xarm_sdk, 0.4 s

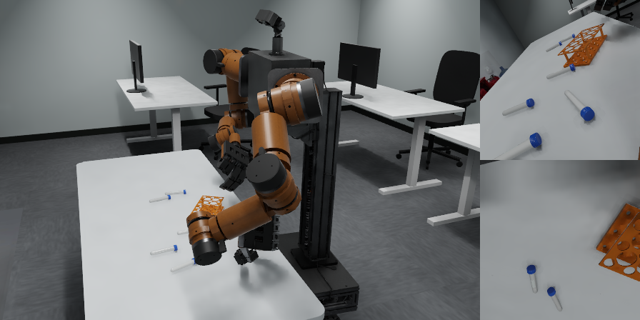R 244 35 105, 34 -10 -93, -67 -72 -16, 42, tips -95 -76 147, -97 -117 151, -75 -136 149, -37 -90 43, -19 -109 35. L 283 468 60, 36 -69 -63, -82 -56 14, 42, tips -95 77 146, -98 119 151, -74 136 148, -37 91 42, -19 109 35. Base. Head 0 60. Camera 645 1789 886, -23 -91 -34, -97 24 0
right.set_servo_cartesian([244.4, 34.8, 104.9, -170.0, -18.4, -46.2])
right.set_gripper_position(237)
right.move_thumb(-95.1, -75.9, 146.8)
right.move_index(-97.1, -116.6, 150.6)
right.move_middle(-74.9, -136.2, 148.5)
right.move_ring(-37.0, -90.2, 43.0)
right.move_little(-18.9, -109.2, 34.9)
left.set_servo_cartesian([283.4, 467.7, 60.2, 167.8, -49.6, -46.5])
left.set_gripper_position(239)
left.move_thumb(-94.7, 77.0, 145.9)
left.move_index(-98.2, 118.9, 151.4)
left.move_middle(-74.0, 135.7, 148.4)
left.move_ring(-37.1, 90.7, 42.4)
left.move_little(-18.7, 109.2, 34.8)
base.move(0.0, 0.0, 0.0)
head.move(0.0, 59.9)

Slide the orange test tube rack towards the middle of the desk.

right.set_gripper_position(235)
right.move_thumb(-95.3, -76.3, 146.4)
right.move_index(-97.2, -116.8, 150.6)
right.move_middle(-75.3, -136.8, 148.6)
right.move_little(-19.2, -109.4, 34.4)
left.set_servo_cartesian([283.5, 467.7, 59.9, 167.8, -49.6, -46.5])
left.set_gripper_position(233)
left.move_thumb(-95.2, 76.7, 146.2)
left.move_index(-98.0, 118.5, 150.9)
left.move_middle(-74.0, 135.7, 148.2)
left.move_ring(-37.2, 90.8, 42.3)
left.move_little(-19.0, 109.4, 34.0)
base.move(19.5, -1.1, -0.1)
